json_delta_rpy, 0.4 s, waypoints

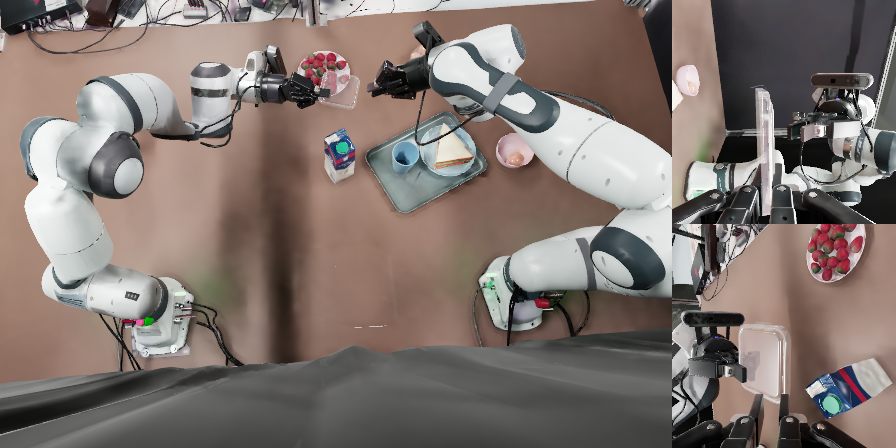R 445 -124 380, 18 72 -67, -16 -65 -75, 16. L 469 -2 333, -25 -96 10, 3 10 99, 9. Camera -143 3 1304, 26 -1 -97, -6 -100 -1

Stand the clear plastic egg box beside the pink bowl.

{"right": {"position": {"x": 1.3, "y": -0.1, "z": 5.0}, "rotation": {"roll": 0.1, "pitch": 0.1, "yaw": 0.0}}, "left": {"position": {"x": 0.8, "y": -0.2, "z": -0.4}, "rotation": {"roll": 0.3, "pitch": -0.1, "yaw": 0.2}, "grip": 0.00}}
